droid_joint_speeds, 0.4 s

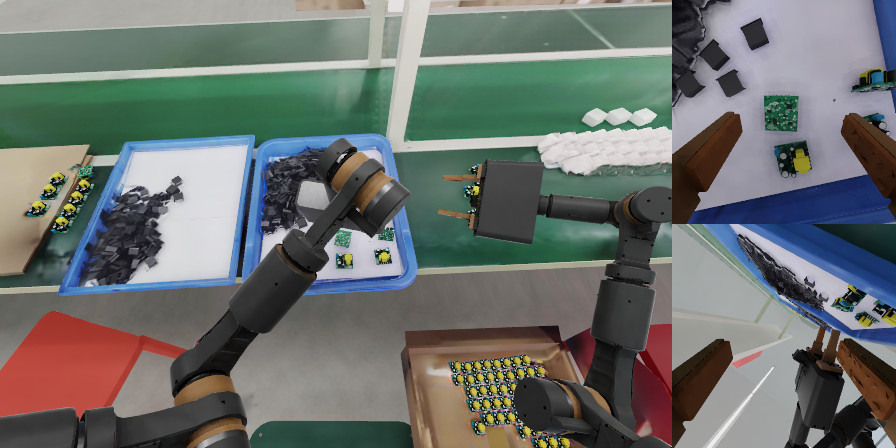R joints 147 -101 105 85 56 -93 -93, 588 -214 121, 32 92 -22, -82 16 -55, 59. L joints -126 -137 136 -77 31 107 -33, 544 -21 83, 34 -7 -94, -21 -98 0, 56. Base. Head 0 55. Camera 190 -2 596, 57 0 -82, 0 -100 0

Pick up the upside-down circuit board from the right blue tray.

[0.00, 0.00, 0.00, 0.00, 0.00, 0.00, 0.00, 0.18, -0.01, 0.13, 0.03, 0.02, -0.13, -0.06, -0.06, 0.28, 0.000, 0.000, 0.000, 0.00, 0.00]
